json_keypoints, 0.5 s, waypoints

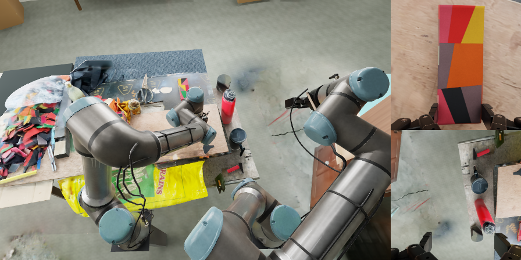R 371 -366 424, 46 0 -89, 1 100 1, 87. L 497 17 39, -1 1 -100, 42 -91 -1, 63. Camera -83 24 1046, 50 -1 -86, -2 -100 0
{"right": {"points": [316.1, -366.3, 530.5, 370.5, -419.4, 423.2, 372.1, -312.1, 424.6]}, "left": {"points": [498.2, 16.3, 158.7, 514.4, -20.8, 38.3, 479.4, 54.8, 39.1]}}

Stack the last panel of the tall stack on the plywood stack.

{"right": {"points": [316.1, -366.3, 530.5, 370.5, -419.5, 423.2, 372.0, -312.0, 424.6]}, "left": {"points": [497.7, 16.2, 165.4, 512.8, -18.1, 45.1, 480.7, 51.4, 45.7]}}
